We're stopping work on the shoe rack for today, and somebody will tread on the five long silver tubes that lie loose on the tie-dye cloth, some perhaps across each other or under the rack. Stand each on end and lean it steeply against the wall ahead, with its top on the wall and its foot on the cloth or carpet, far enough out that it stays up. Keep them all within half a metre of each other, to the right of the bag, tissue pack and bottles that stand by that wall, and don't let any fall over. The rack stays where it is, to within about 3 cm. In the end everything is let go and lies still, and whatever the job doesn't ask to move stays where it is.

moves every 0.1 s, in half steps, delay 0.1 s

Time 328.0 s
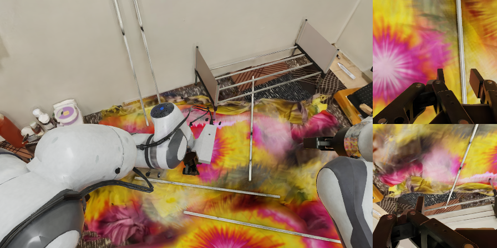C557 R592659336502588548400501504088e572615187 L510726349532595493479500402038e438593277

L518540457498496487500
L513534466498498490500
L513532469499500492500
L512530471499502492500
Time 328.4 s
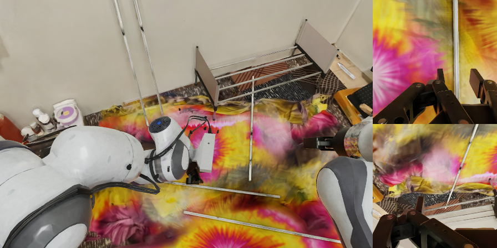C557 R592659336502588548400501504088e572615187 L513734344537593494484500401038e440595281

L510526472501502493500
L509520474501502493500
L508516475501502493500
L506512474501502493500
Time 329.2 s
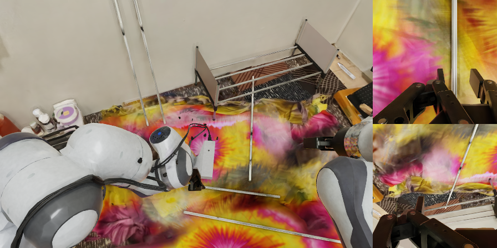C557 R592659336502588548400501504088e572615187 L514742341540592494486499401038e442597286

L504496483501504496500
L503492484501504496500
L503492484501504496500
L503492484501504496500
L503492484501504496500
L503492484501504496500
L503492484501504496500
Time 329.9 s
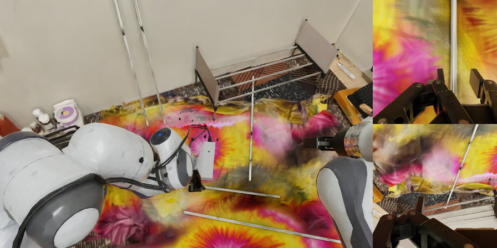C557 R592659336502588548400501504088e572615187 L514742341540592494486499401038e443598286

L502492486
L498492490
L494494492
L493494496
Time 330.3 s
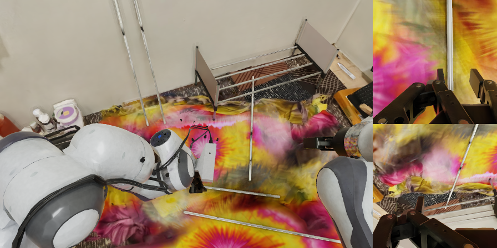C557 R592659336502588548400501504088e572615187 L516742340541591493484500401038e443598286

L491492498
L493492499
L493492499
L493492499
L493492499
L493492499
L493492499
L493492499
L494494498
L497496497
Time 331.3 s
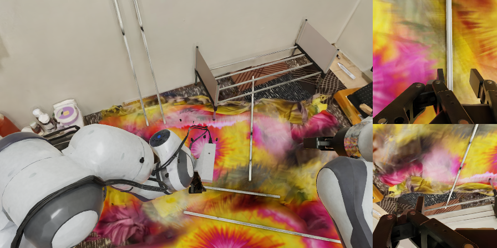C557 R592659336502588548400501504088e572615187 L515742340541591494484500401038e443597285

L498498496
L500500497
hold
hold
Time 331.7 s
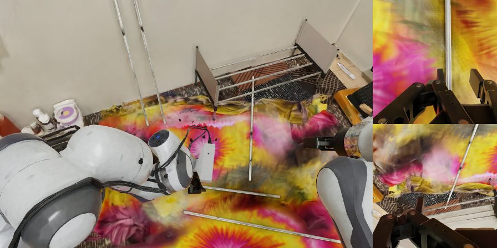C557 R592659336502588548400501504088e572615187 L514741339541591494484500401038e442597285

hold
L503504503
L503510505
L505514507
L506520508
L506526508
L506530508
L509534508
L511538509
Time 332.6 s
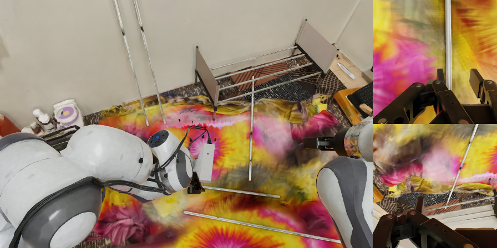C557 R592659336502588548400501504088e572615187 L514742339541591494484501401038e442597285

L512536510
L514538512
L515538513
L517534511
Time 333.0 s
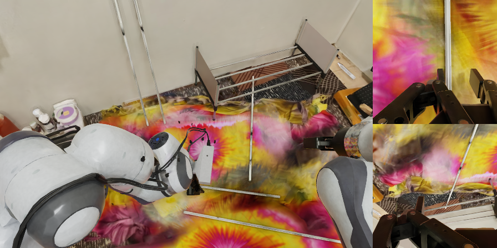C557 R592659336502588548400501504088e572615187 L513745339540591494484501401038e443598287

L518534513
L518532513
L517532514
L517532514
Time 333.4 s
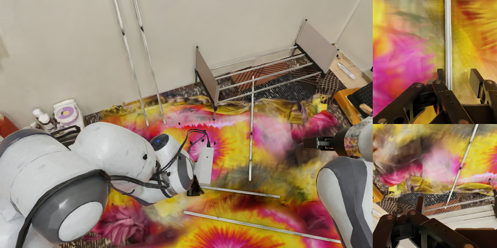C557 R592659336502588548400501504088e572615187 L513747339540591494484500401038e444600289

L515532513
L515534513
L515534513
L517534511
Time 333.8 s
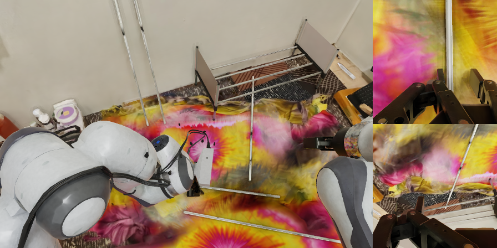C557 R592659336502588548400501504088e572615187 L513749339540591494484501401038e444601291

L517534511
L517534511
L517534511
L500500500500500500500
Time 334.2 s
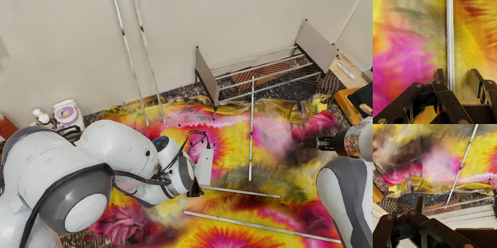C557 R592659336502588548400501504088e572615187 L514750339541591494484501401038e444601292

hold
hold
hold
L500500500500500500462
L500500500500500500462
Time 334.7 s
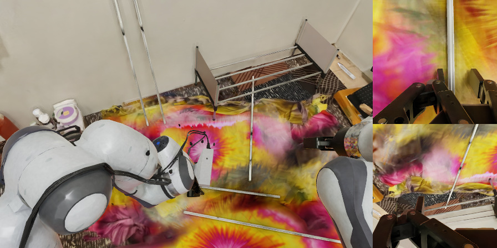C557 R592659336502588548400501504088e572615187 L514750339541591494484501401038e444601292

L500500500500500500463
L498498496500500500477
L500500497500500500492
L500500497500500500493
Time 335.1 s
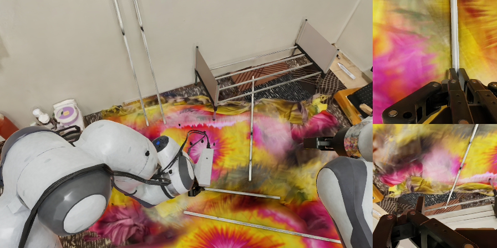C557 R592659336502588548400501504088e572615187 L514749339541591494484501401007e444601291

L498500499500500500493
L496476502
L492452504
L474412515500504506493
L455380525499508510493
L432366537502516523493
